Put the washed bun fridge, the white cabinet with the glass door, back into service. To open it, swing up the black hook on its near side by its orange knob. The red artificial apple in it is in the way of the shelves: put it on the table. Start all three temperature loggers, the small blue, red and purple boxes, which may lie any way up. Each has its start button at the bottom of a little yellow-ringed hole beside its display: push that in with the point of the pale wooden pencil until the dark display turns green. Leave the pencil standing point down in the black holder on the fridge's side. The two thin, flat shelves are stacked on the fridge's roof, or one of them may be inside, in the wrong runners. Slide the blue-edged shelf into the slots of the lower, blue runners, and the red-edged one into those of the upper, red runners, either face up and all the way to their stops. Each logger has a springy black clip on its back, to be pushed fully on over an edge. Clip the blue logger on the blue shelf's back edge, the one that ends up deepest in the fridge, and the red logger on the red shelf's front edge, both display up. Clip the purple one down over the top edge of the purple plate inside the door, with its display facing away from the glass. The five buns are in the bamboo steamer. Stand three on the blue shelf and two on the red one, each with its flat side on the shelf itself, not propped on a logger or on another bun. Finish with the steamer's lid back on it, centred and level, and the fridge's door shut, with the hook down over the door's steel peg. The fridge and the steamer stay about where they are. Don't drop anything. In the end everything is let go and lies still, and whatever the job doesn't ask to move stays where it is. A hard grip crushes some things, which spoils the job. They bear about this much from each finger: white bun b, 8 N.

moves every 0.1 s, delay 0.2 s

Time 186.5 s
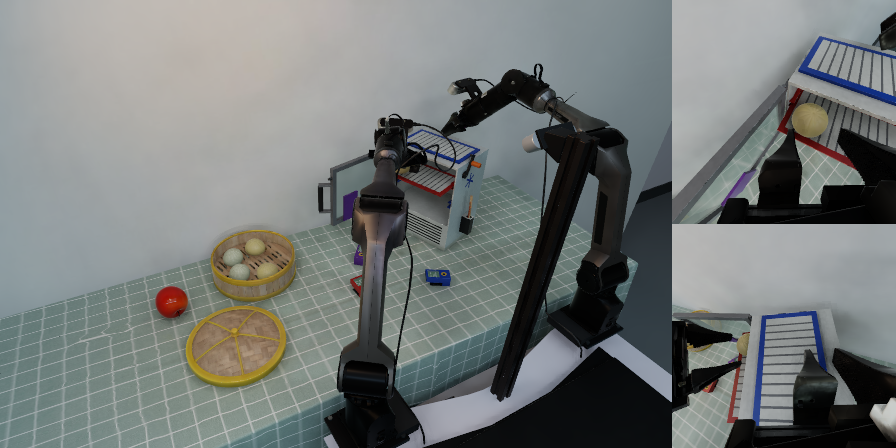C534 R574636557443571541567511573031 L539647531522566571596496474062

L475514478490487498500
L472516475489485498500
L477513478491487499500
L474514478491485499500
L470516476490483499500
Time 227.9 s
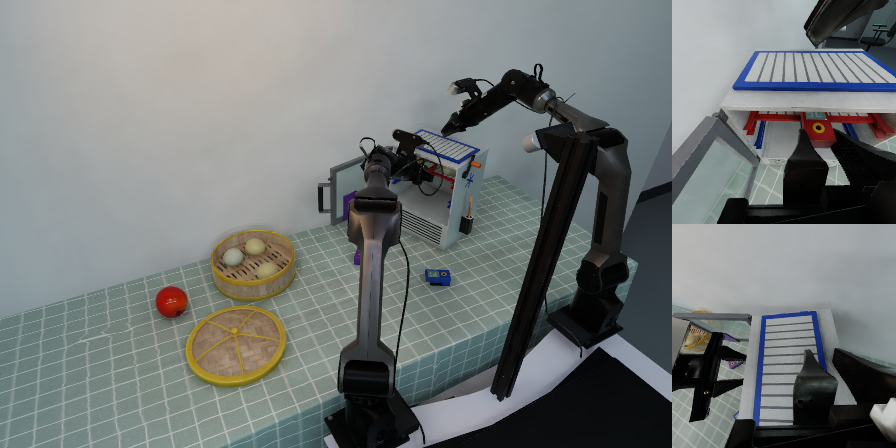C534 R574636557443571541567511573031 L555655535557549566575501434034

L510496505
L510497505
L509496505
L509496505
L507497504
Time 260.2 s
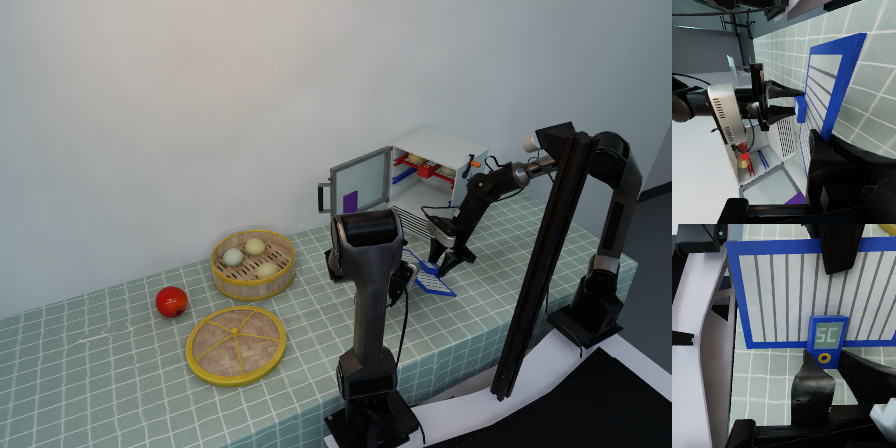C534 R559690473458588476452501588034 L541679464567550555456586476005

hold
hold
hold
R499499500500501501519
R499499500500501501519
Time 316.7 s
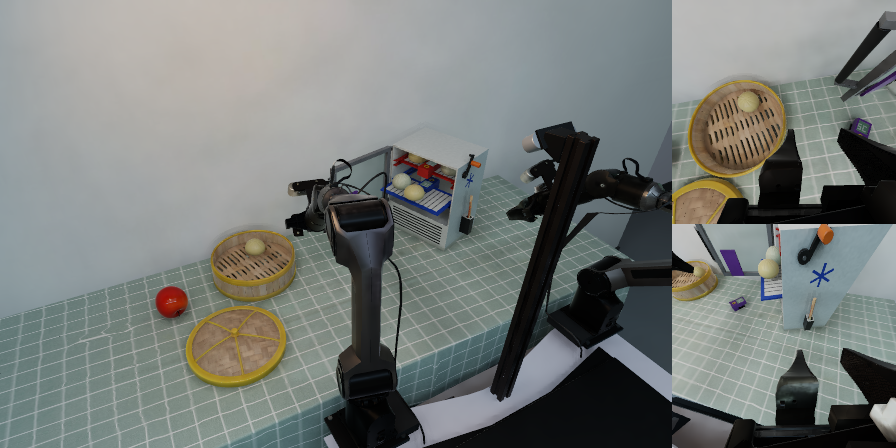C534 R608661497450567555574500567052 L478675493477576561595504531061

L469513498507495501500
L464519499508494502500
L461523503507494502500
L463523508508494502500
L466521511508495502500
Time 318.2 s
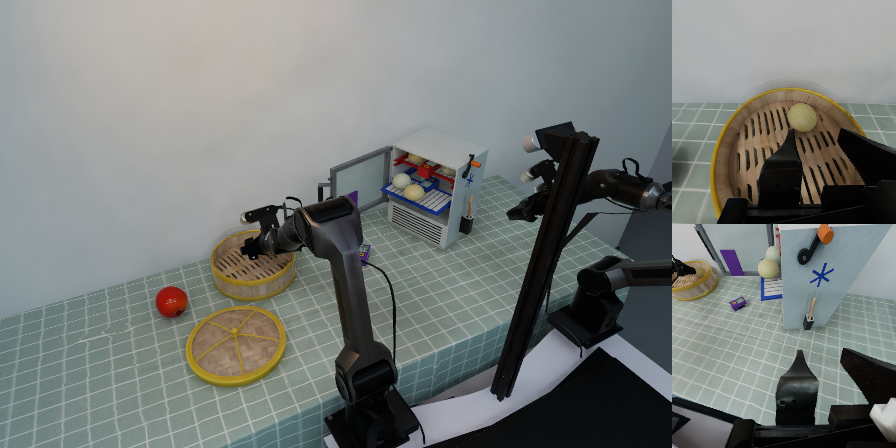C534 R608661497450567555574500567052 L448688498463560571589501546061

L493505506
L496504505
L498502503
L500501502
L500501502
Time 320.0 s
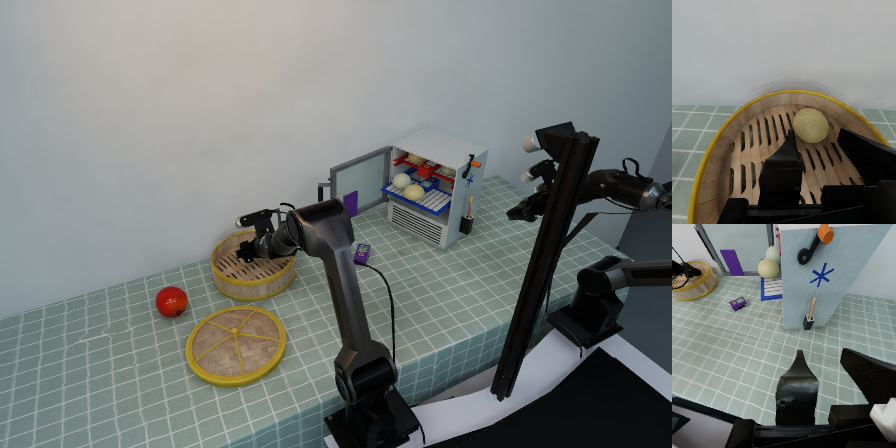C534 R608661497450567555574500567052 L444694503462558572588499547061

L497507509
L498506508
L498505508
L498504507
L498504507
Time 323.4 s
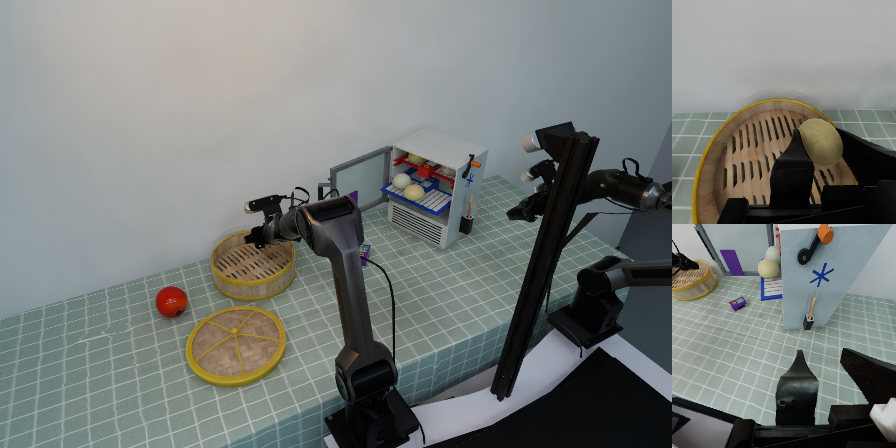C534 R608661497450567555574500567052 L455685503468563571591499542049

L533484494500504499500
L539483492499505499500
L531485495500504500500
L531486495500504500500
L534487494500504499500
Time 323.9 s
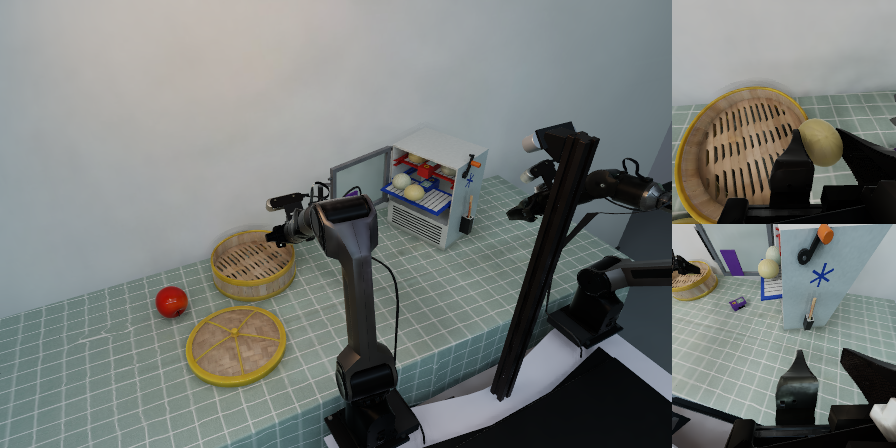C534 R608661497450567555574500567052 L470682500475567570594499535049

L540486492499505500500
L531487494500504500500
L531487495500505500500
L534487495500506500500
L540487494499507499500
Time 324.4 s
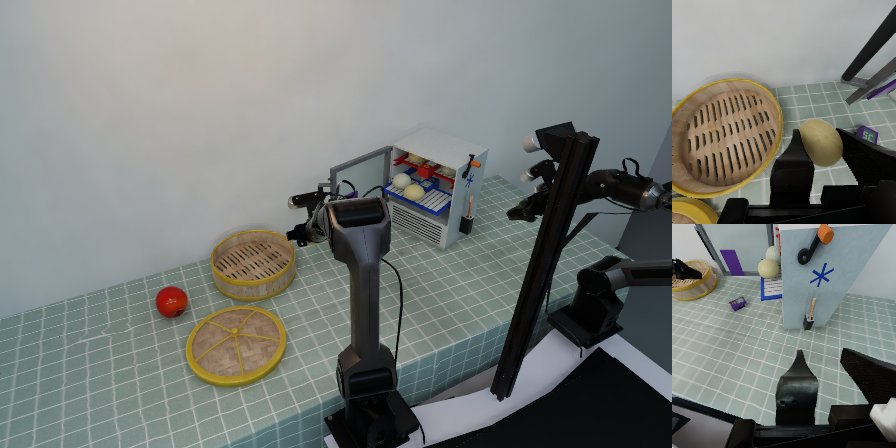C534 R608661497450567555574500567052 L483680497480570568596499529049

L531488495500505499500
L532488497500505500500
L535487498500505500500
L541486499500507500500
L531487500501505500500
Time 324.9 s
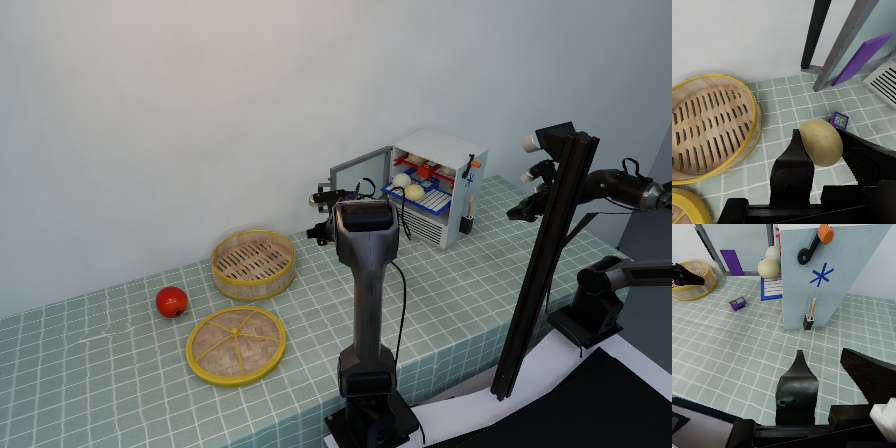C534 R608661497450567555574500567052 L498678494486573567598499521049

L531484505502505501500
L534481509503504501500
L540478512503505501500
L530480511504504501500
L529482514504503501500
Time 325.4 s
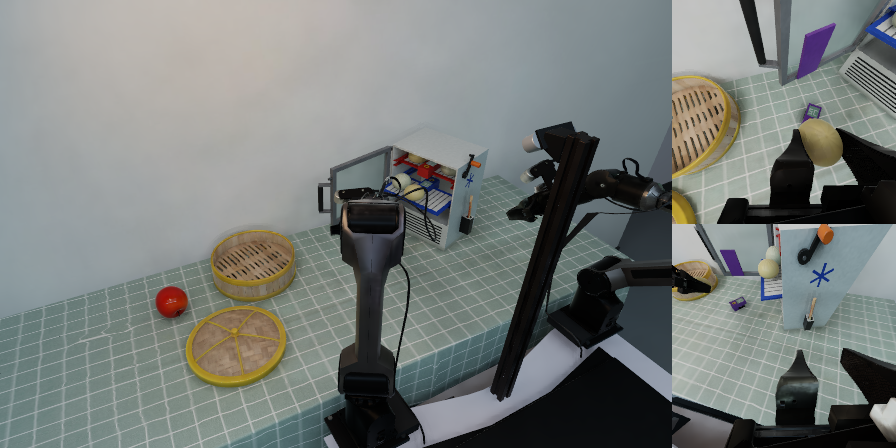C534 R608661497450567555574500567052 L514676495491574566599500513049

L531483517504502501500
L537481520505503501500
L528483517505502501500
L528483518506502501500
L530483520506501501500
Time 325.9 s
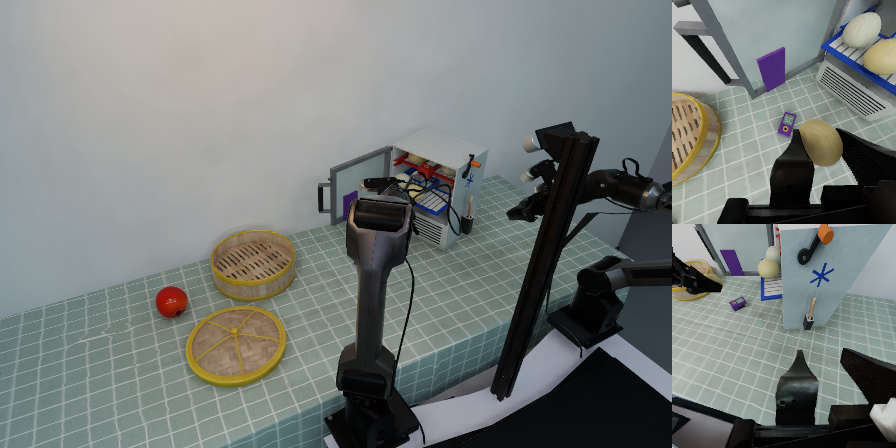C534 R608661497450567555574500567052 L528671500494572569600501508049

L536481523507501501500
L528483518506501500500
L528483518507501500500
L530482519507501499500
L536481522508501499500
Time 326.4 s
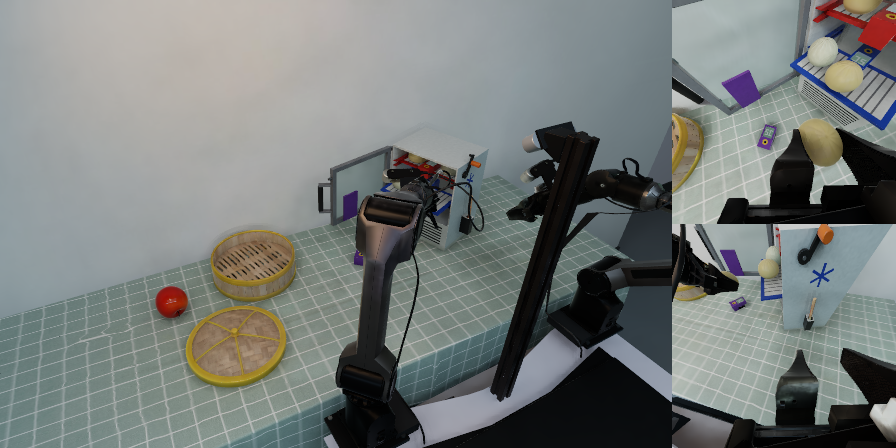C534 R608661497450567555574500567052 L540668506494569572600502506049

L528482517507501499500
L528479511507500499500
L527476507507500499500
L527475506508500499500
L524476505507500499500
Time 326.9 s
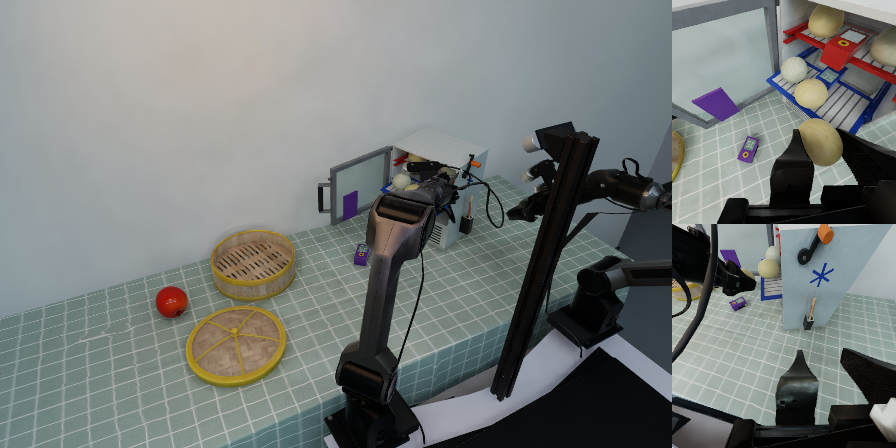C534 R608661497450567555574500567052 L553664511496564577600501505049

L518480505506499499500
L511487508505499499500
L505492511504499499500
L502496513504499500500
L501496513504500500500
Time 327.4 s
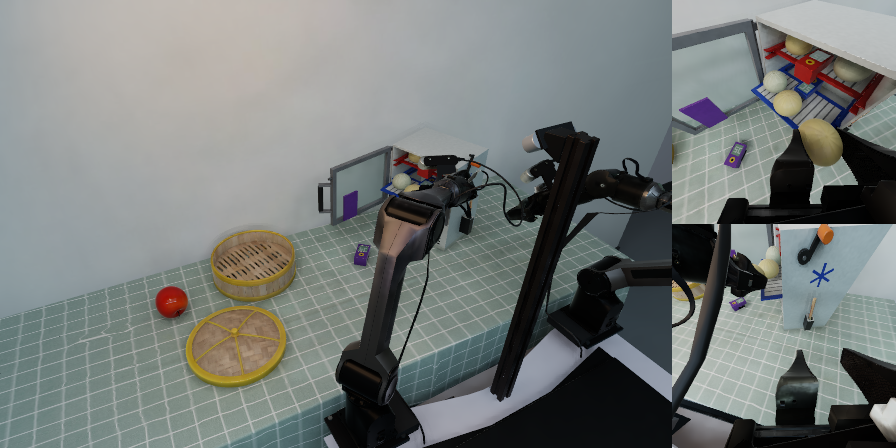C534 R608661497450567555574500567052 L560660512496560580600500505049

L501495513504500499500
L501493513504500499500
L502493513504500498500
L502491512504500498500
L501490510504500499500
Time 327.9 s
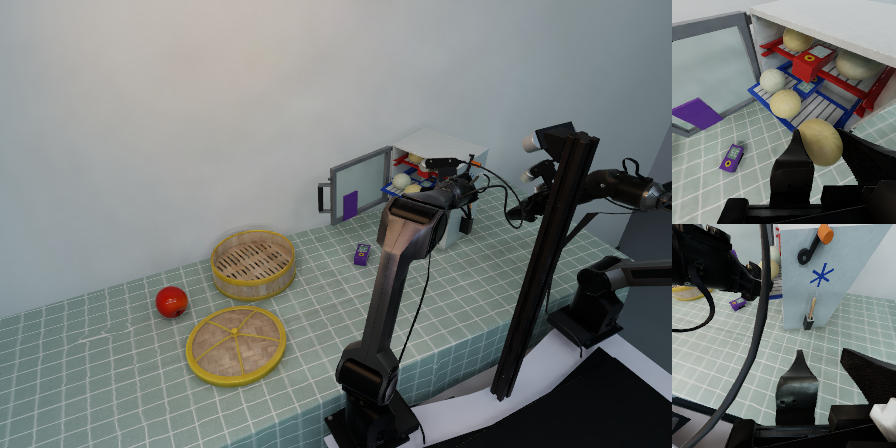C534 R608661497450567555574500567052 L561663515495560580600501505049

L501489508504501499500
L500488506504501499500
L500488506504501499500
L500488506504501499500
L500489505503500498500
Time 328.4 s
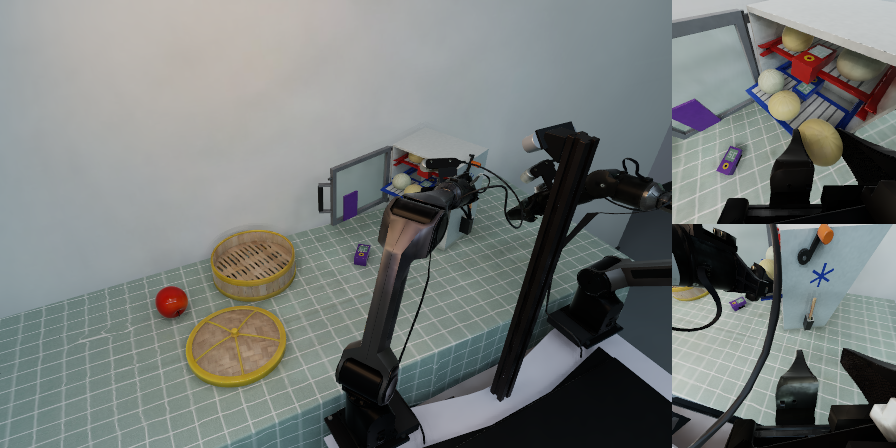C534 R608661497450567555574500567052 L561663516495560580600501505049

L500492503
L500495502
L500498500
L500498500
hold
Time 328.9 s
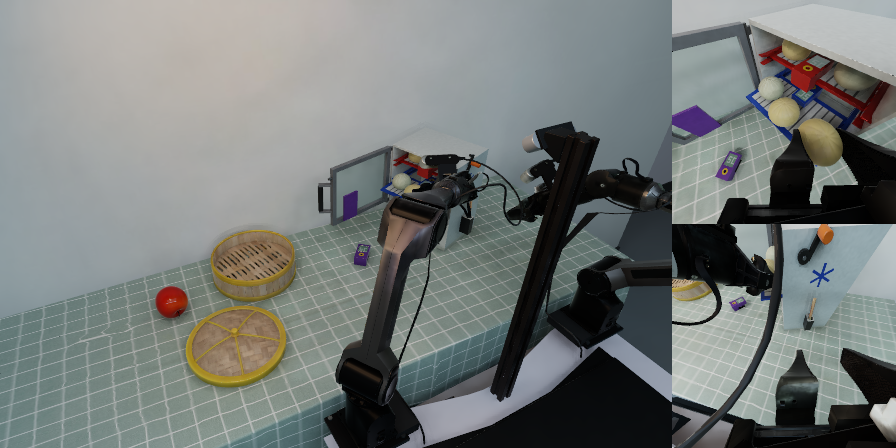C534 R608661497450567555574500567052 L561661517496558581600500505049

hold
L500503504
L499507508
L499510510
L500514510
L500513507
L501512505
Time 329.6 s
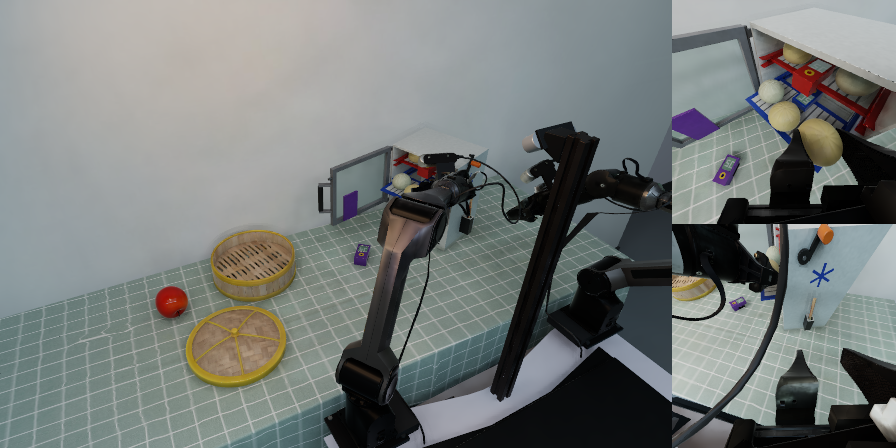C534 R608661497450567555574500567052 L561662520496557582600499505049

L500512504
L501512504
L500512504
L500511503
L500510502
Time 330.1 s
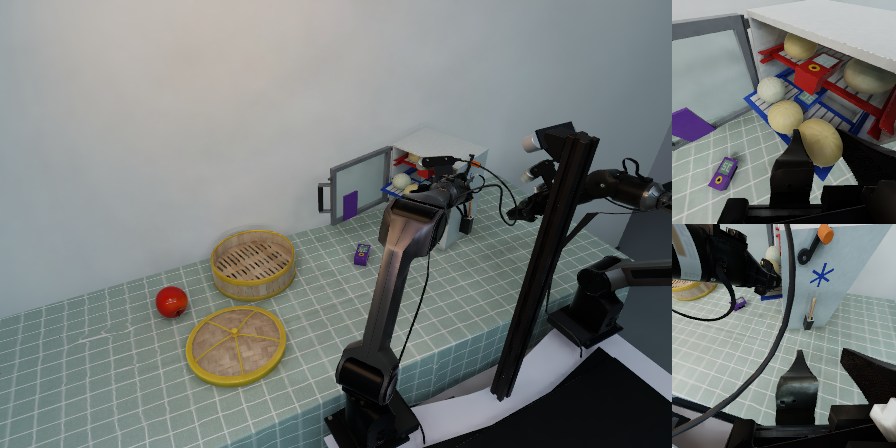C534 R608661497450567555574500567052 L561665521496557582600499505049

L500508501
L500507501
L500507500
L500507500
L500506500500500501514
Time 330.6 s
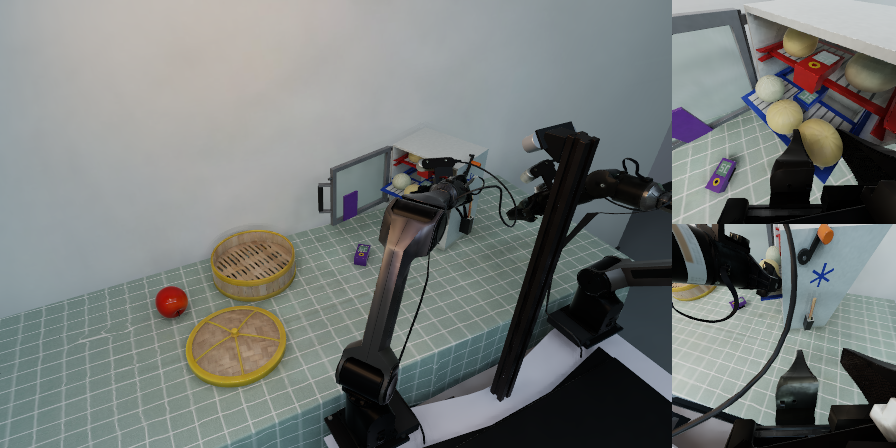C534 R608661497450567555574500567052 L561666522497557582600499505049

L500504500500500501514
L500503500500500501507
L500504499
L500504499
L499503499
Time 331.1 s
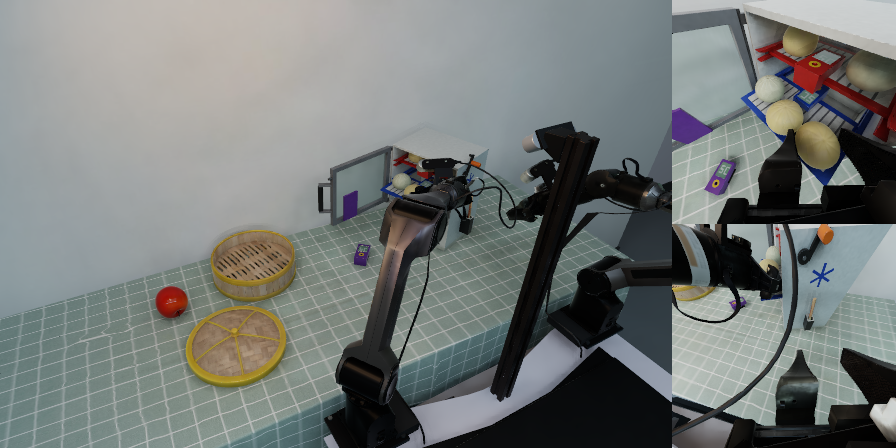C534 R608661497450567555574500567052 L561666522496557582600499505062

L499503499
L499503499
L499502499
hold
hold
hold
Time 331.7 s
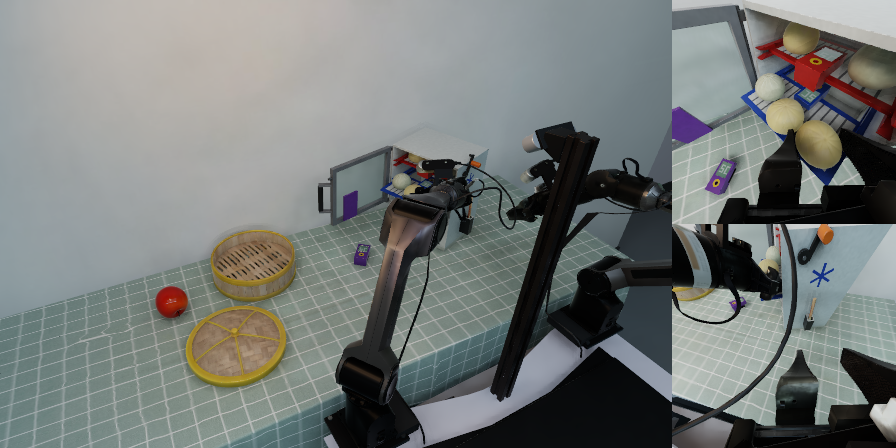C534 R608661497450567555574500567052 L561667522496557582600500505062

hold
L501493489
L503486478
L504486470499504502495
L506485468499507504495
L505497475498513507500
L505510481496517510500
L507518484496521511500
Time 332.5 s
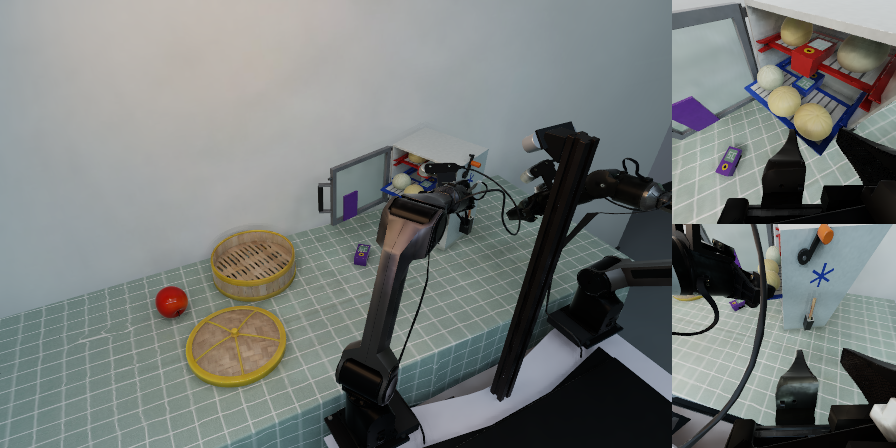C534 R608661497450567555574500567052 L561666512498560580600504500058

L508520485496522511500
L507518486498523510500
L508516486499523509500
L508514487500524508494
L508513487501524508494
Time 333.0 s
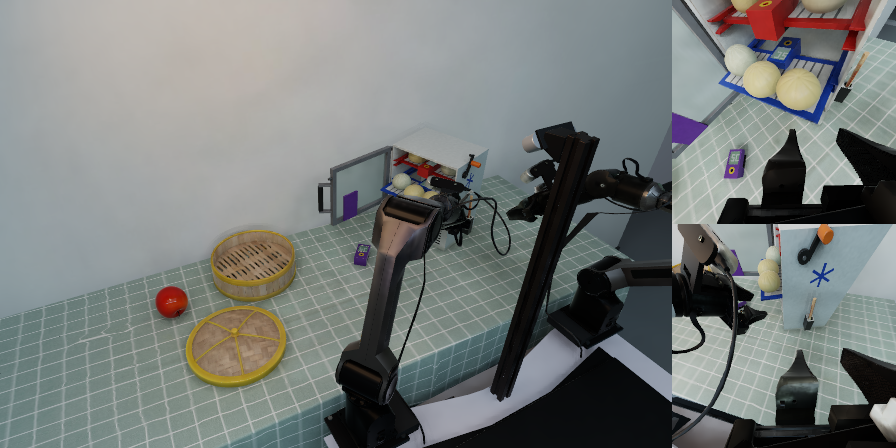C534 R608661497450567555574500567052 L563677505511567574593519469058

L508512488503524507500
L508511489504524506500
L507508491506524506500
L507506492507525506500
L506504494509525506493
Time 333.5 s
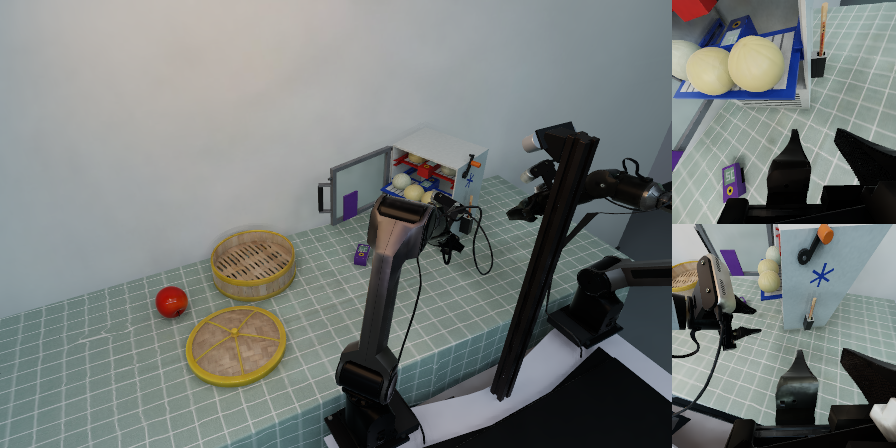C534 R608661497450567555574500567052 L564686500526569568576529442052

L506504495511525505493
L505502498513523504500
L504501501514522503500
L501498505516520503500
L499496508518519503500
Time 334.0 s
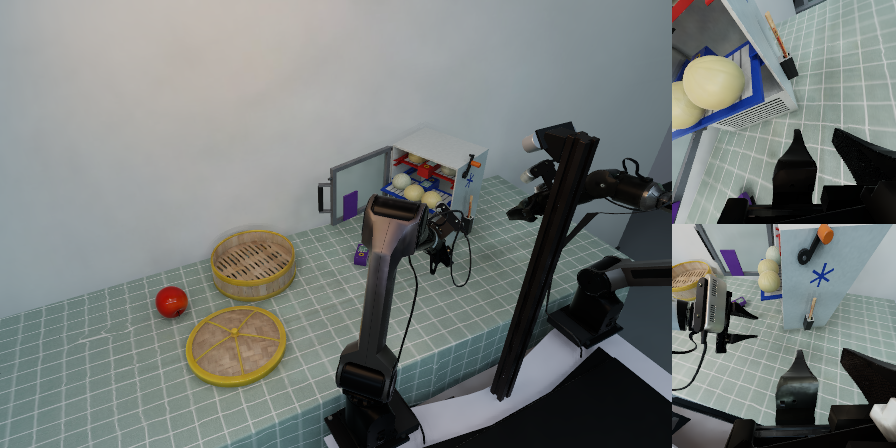C534 R608661497450567555574500567052 L565689498543563564550543425046

L496493512520517503494
L494490515521515502494
L491487519523512502500
L489484521524510502500
L485481524526508503500
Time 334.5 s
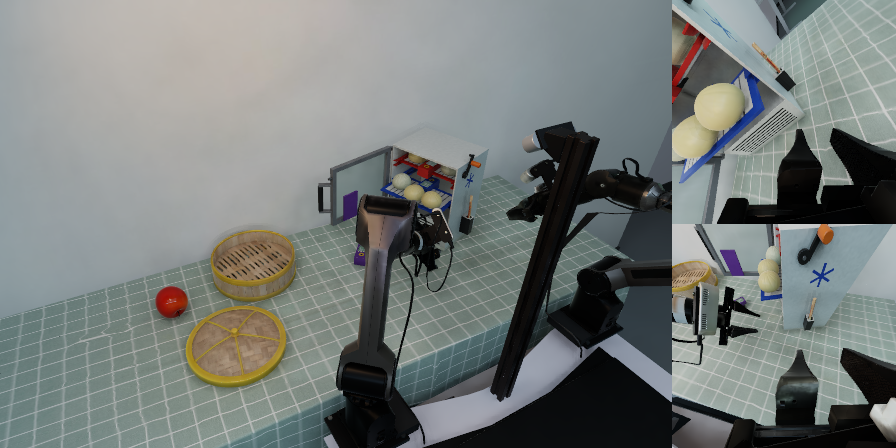C534 R608661497450567555574500567052 L562689502556550566528563428041

L483478526527507503500
L480476527528505504500
L477475528528503504500
L475474527528501504500
L472474527528500505500
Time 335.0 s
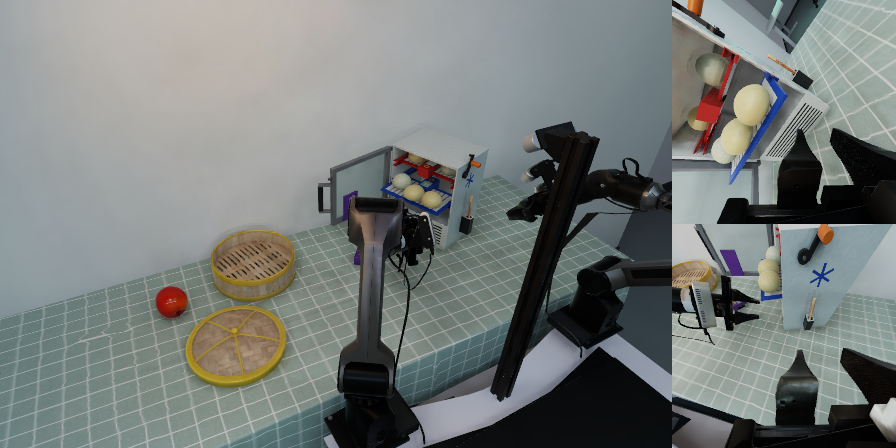C534 R608661497450567555574500567052 L554685511560531573517585450041

L470474526527498505500
L469475525527497506500
L478479518520497503500
L480480514517497503500
L480482513516497503500
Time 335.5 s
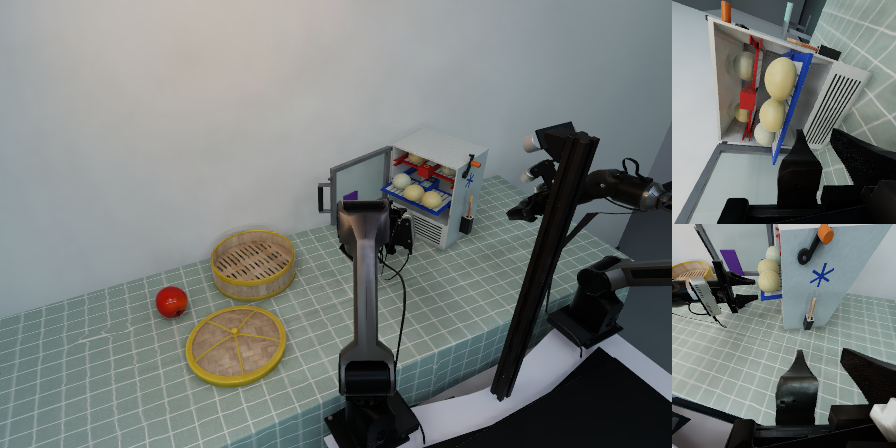C534 R608661497450567555574500567052 L542679520558512581509598480041

L481482512516497503500
L483483511514497502500
L490485512511498501500
L496486512509498501500
L500487512507498500500
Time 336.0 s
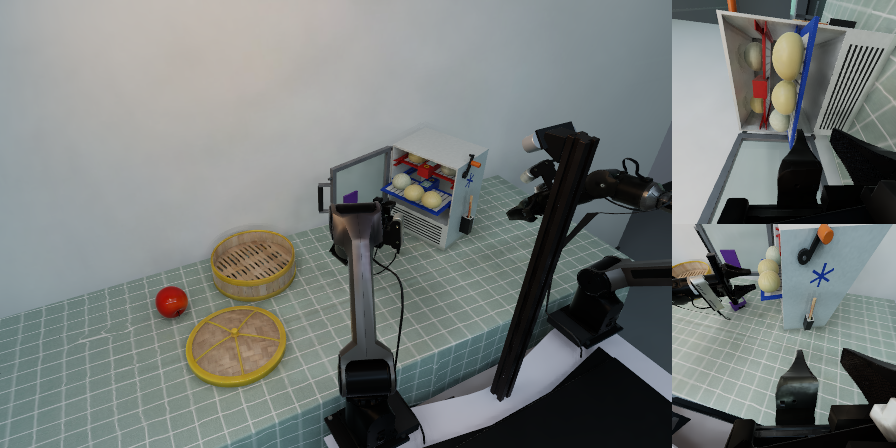C534 R608661497450567555574500567052 L536676523555502583504600494041

L501487512507498500500
L503488512506499500500
L504489511506499500500
L504490509505499499500
L503492506504499499500
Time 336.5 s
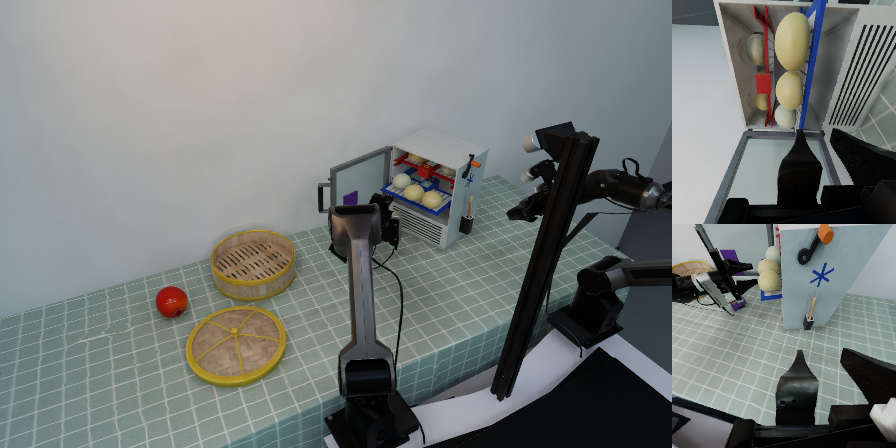C534 R608661497450567555574500567052 L536675527554499584502600500041

L502492504503499499500
L501492503503500499500
L501491503503500499500
L501491503503500499500
L501493502
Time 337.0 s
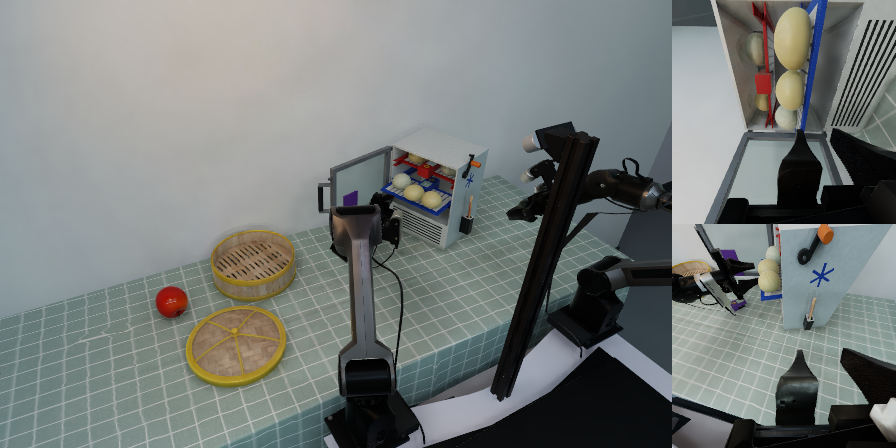C534 R608661497450567555574500567052 L536675528554498584502600501041

L501494501
L501496501
L501498500
hold
hold
